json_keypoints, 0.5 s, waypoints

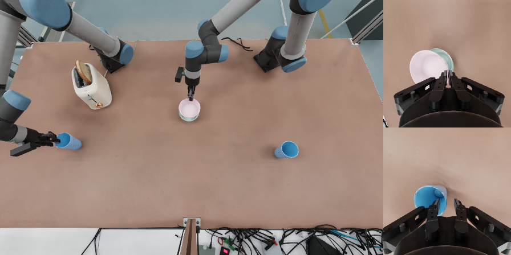R 604 -696 118, -4 11 -99, 36 -92 -12, 35. L 341 9 112, 28 -6 -96, -95 14 -29, 5. Camera 815 27 942, -33 -2 -94, 0 100 -2
{"right": {"points": [608.8, -710.0, 237.5, 593.9, -671.1, 121.7, 613.6, -721.7, 115.1]}, "left": {"points": [307.1, 16.4, 226.7, 329.3, 11.3, 108.2, 353.3, 7.7, 115.5]}}

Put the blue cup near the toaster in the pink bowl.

{"right": {"points": [608.3, -706.6, 232.6, 599.5, -683.6, 114.7, 606.8, -702.1, 112.2]}, "left": {"points": [306.4, 13.6, 190.7, 331.2, 8.4, 73.0, 350.1, 5.5, 78.9]}}
